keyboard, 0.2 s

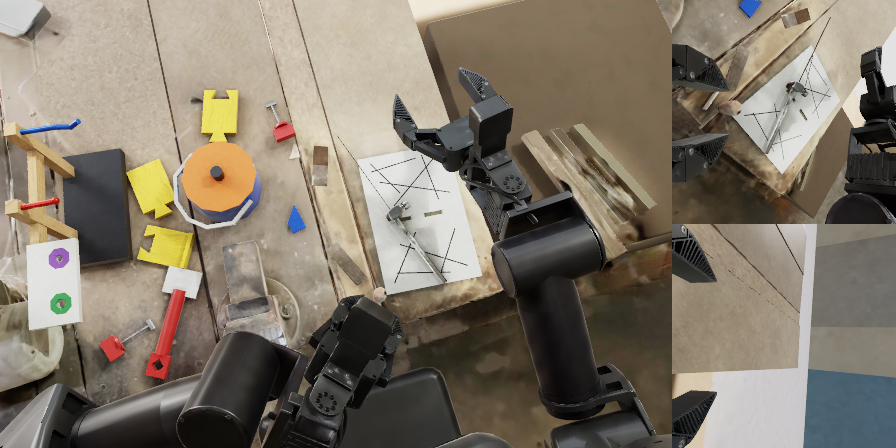R 137 790 435, -38 28 88, 92 -3 40, 103. L 54 798 74, 33 76 56, 87 -1 -50, 46. Camera 890, 0 97 25, 100 0 0

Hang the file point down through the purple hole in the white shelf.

L> f1 x1
